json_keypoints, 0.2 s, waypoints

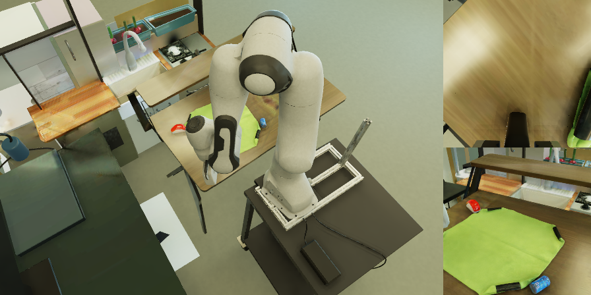R 176 184 36, -14 -18 -97, 80 -60 0, 22. Camera -366 498 1203, 44 -28 -85, -53 -85 0
{"arm": {"points": [193.0, 206.1, 152.9, 159.3, 196.8, 36.2, 193.1, 171.5, 36.0]}}

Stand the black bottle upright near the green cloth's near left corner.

{"arm": {"points": [195.3, 206.3, 151.7, 163.8, 193.9, 35.2, 192.5, 172.8, 35.1]}}
